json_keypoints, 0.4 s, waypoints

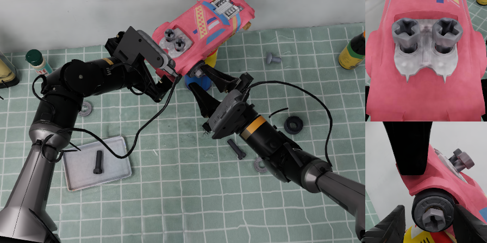R 417 -20 229, 80 60 -1, 40 -52 76, 41. L 454 61 246, 45 -62 -65, -81 -58 0, 93. Camera 91 49 953, 32 -3 -95, -10 -100 0
{"right": {"points": [320.9, -91.4, 230.2, 405.0, -3.9, 205.7, 429.2, -35.5, 252.0]}, "left": {"points": [400.7, 135.6, 323.8, 408.4, 28.1, 246.4, 500.0, 94.0, 246.3]}}

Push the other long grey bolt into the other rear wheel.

{"right": {"points": [322.3, -91.4, 226.5, 425.4, -29.2, 196.9, 414.4, -13.9, 255.9]}, "left": {"points": [400.7, 135.7, 323.8, 412.8, 31.4, 246.4, 495.8, 91.3, 246.3]}}
